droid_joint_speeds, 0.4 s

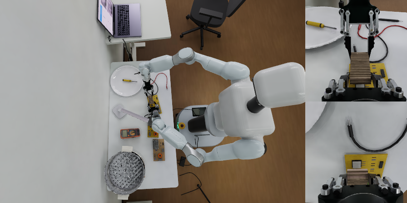R joints 4 54 -60 36 -148 -23 75, 545 -247 53, -11 61 -78, -99 -17 0, 43. L joints 17 -81 34 -58 -20 18 38, 535 -190 54, 13 -77 -63, -99 -17 1, 43. Camera 544 132 1452, -1 -23 -97, -100 6 0

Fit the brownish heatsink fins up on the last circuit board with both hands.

[-0.05, 0.12, -0.01, -0.24, 0.03, -0.16, 0.04, 0.62, 0.02, -0.05, 0.02, 0.11, 0.02, -0.08, -0.01, 0.63]
